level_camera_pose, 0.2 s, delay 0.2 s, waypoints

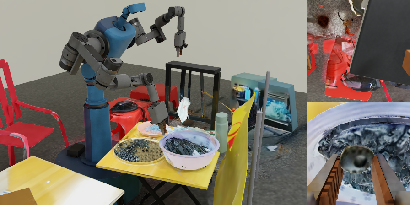R 54 743 1587, 28 94 -20, 37 8 92, 21. L 178 485 2307, -2 100 0, -34 -1 -94, 68. Camera 895, 0 34 94, 100 0 0
R514686647528594480537508592021 L544621827498600500466499406068

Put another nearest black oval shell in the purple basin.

R518690647528594481537508593018 L544621827497600500466499406068
